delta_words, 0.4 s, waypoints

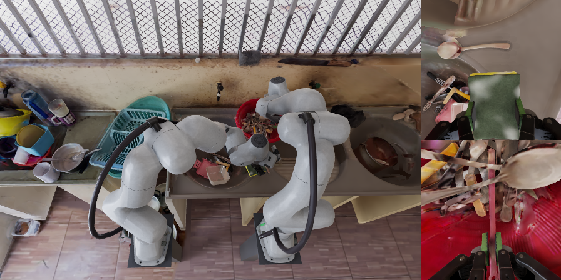R 413 1133 788, 20 97 -10, 42 0 91, 12. L 271 1147 503, 17 98 7, 31 1 -95, 55. Camera 1217, 1 86 51, 100 -2 0

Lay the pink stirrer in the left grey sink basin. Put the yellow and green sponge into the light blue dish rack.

R right 10 up 26 near 5 tipnear 4 tipright 9 close 12 L left 65 up 32 away 9 tipnear 1 cw 1 close 40
